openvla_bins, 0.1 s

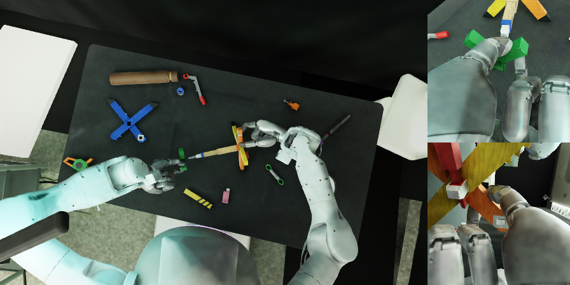R 94 -6 1175, -89 41 20, 15 69 -71, 24, tips -48 -80 197, -46 -112 198, -27 -79 96, -7 -82 91, 12 -87 82. L -105 79 1158, 94 -27 21, 4 70 71, 11, tips -46 84 191, -47 106 192, -26 78 96, -7 82 92, 11 86 82. Camera 1287, 0 -4 -100

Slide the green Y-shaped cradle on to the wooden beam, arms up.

128 128 128 128 128 128 0 128 128 128 128 128 128 128 128 128 128 128 128 128 128 128 128 128 127 127 129 128 0 128 128 128 128 128 128 128 128 128 128 128 128 128 128 128
